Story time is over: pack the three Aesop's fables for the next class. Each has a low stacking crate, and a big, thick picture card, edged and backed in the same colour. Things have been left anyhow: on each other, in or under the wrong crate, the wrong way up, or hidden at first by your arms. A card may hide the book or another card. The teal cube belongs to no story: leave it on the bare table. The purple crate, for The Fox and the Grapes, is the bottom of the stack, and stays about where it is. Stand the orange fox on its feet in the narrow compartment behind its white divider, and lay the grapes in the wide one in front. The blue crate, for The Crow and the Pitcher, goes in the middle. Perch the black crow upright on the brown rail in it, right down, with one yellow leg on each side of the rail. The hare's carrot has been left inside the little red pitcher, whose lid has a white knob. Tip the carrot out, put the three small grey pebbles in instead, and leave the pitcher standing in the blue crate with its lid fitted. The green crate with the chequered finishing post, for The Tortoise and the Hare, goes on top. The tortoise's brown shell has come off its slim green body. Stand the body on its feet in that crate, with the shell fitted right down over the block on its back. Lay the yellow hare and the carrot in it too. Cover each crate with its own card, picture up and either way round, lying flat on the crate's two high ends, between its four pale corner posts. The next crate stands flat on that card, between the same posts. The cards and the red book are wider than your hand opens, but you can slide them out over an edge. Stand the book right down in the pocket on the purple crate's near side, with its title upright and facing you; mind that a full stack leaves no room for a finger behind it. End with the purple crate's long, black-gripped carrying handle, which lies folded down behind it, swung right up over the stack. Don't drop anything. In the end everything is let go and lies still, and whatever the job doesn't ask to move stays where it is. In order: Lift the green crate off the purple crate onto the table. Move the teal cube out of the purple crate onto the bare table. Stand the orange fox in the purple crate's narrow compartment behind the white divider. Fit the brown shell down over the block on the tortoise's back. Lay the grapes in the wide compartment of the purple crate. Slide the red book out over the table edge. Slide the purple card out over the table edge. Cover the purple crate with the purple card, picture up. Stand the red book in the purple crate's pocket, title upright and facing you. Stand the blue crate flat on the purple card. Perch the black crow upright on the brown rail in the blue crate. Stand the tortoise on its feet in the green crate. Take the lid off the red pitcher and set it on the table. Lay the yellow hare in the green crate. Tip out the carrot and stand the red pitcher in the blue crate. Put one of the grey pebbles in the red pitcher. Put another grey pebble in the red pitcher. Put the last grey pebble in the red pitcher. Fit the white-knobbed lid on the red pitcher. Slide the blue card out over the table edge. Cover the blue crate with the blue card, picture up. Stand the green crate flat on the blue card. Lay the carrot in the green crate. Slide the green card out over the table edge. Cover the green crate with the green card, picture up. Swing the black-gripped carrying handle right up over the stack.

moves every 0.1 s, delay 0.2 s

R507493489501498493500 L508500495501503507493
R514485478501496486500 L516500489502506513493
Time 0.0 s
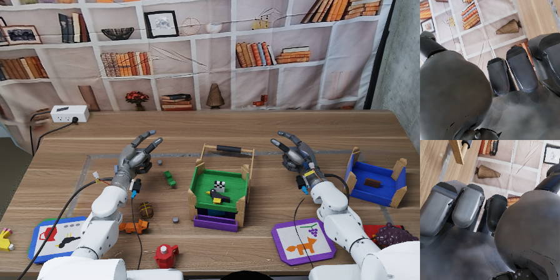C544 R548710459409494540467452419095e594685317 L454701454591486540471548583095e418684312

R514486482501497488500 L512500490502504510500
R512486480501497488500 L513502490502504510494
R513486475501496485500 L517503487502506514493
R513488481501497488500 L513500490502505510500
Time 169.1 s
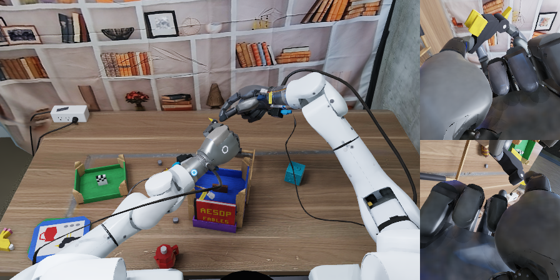C544 R505671444427560468499452412037e590665351 L504683438487535593570437534004e409677318

R495503498500501501500
R493504497
R493504496
R494504497499500501500
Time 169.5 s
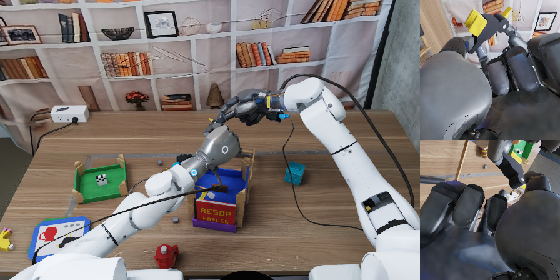C544 R503673443426559469498452413037e589667350 L504683438487535593570437534004e409677318

R494504498
R494504498
R494504498
R493505497
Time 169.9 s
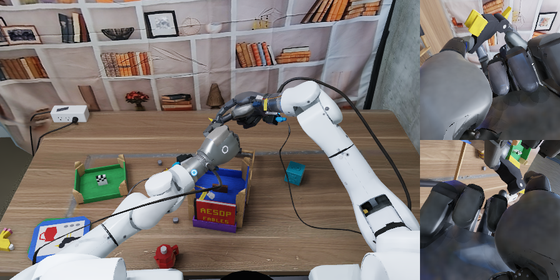C544 R501675442426559468498451413037e588668349 L504683438487535593570437534004e409677318

R493504497
R493505497
R494504498
R496502498500500500462
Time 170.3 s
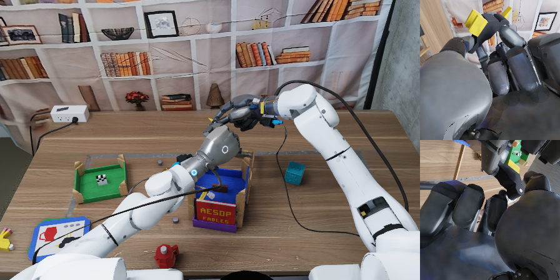C544 R499676441426559468498451413037e587669349 L504683438487535593570437534004e409677318

R498500499500500500462
R499499500500500501485
R499499500500500501485
R499500500500500500485
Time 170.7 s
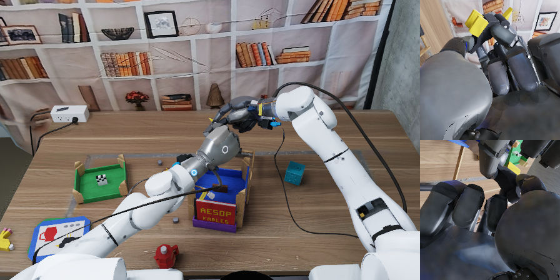C544 R499677441425559468498451413017e587669348 L504683438487535593570437533004e409677318

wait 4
L500500500500501500519
L501500500500501500519
L500500500500500500512
hold
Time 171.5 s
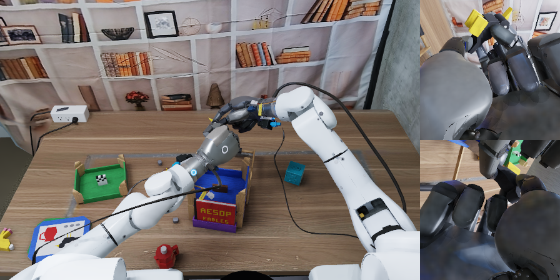C544 R498677441425559468498451413017e586669348 L504682438488535593570436533017e409677318

hold
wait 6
L501497490
L502493481
L501490475
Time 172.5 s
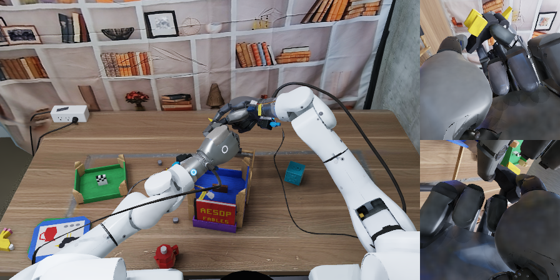C544 R498677441425559468498451413017e586669348 L504682437487535593570436534018e408676317

L499491474
L484499482496501502506
L471506491492502503506
L461507498493501504500
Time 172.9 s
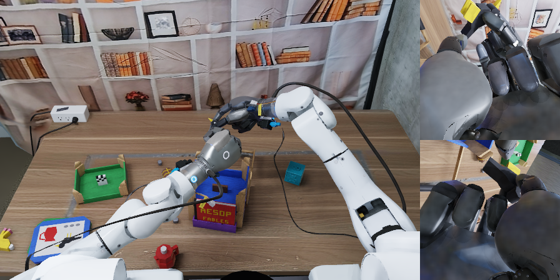C544 R498677441425559468498451413017e586669348 L501681427489540591570438536022e402673313

L475502499496500503500
L475505499495500504507
L471508498493502504507
L462508500493501505500
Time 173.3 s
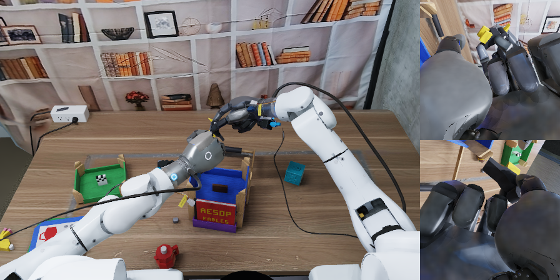C544 R498677441425559468498451413017e586669348 L490684426489548587573445540027e394664310

L473505501496500503500
L473507501495500504506
L469511500492501504506
L461511503492501505500
